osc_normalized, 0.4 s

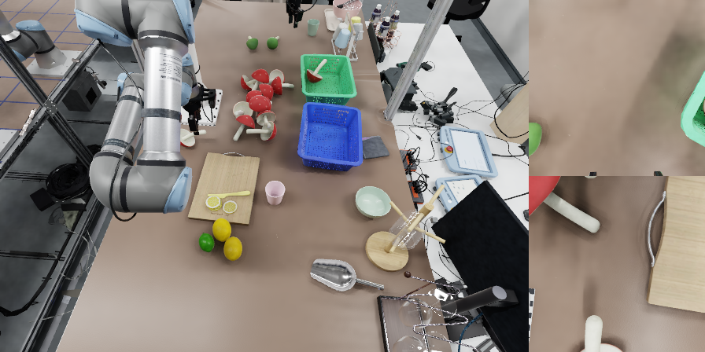R 93 -285 142, 1 -3 -100, 9 -100 3, 88. L 485 423 238, 0 0 -100, 49 -87 0, 52. Camera 420 -1130 1011, -3 57 -82, 100 6 1

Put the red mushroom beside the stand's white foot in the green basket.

[-0.153, 0.071, -0.008, 0.018, 0.009, 0.001, -1.00, 0.000, 0.000, 0.000, 0.000, 0.000, 0.000, -0.17]
